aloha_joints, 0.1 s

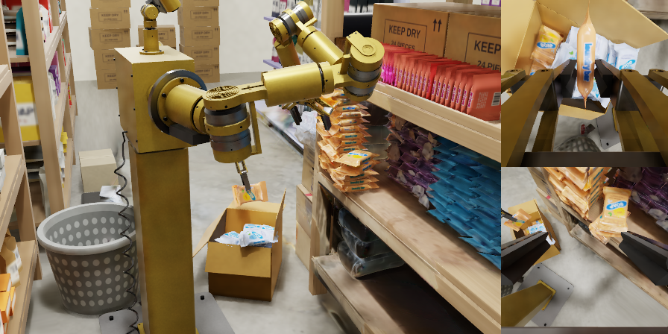R joints 10 61 34 -114 82 110 62, 404 -170 232, 48 30 -82, 54 -84 0, 90. L joints 59 37 -34 -113 -52 66 -56, 383 345 -158, 18 -33 -93, -21 -93 29, 24. Camera -385 -1592 687, 35 87 -34, 93 -38 0
[1.031, 0.650, -0.588, -1.973, -0.901, 1.153, -0.984, 0.26, 0.183, 1.069, 0.597, -1.982, 1.428, 1.917, 1.084, 0.99]

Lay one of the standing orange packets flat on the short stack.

[1.036, 0.665, -0.603, -1.978, -0.897, 1.147, -1.037, 0.00, 0.180, 1.064, 0.596, -1.984, 1.428, 1.916, 1.085, 1.00]
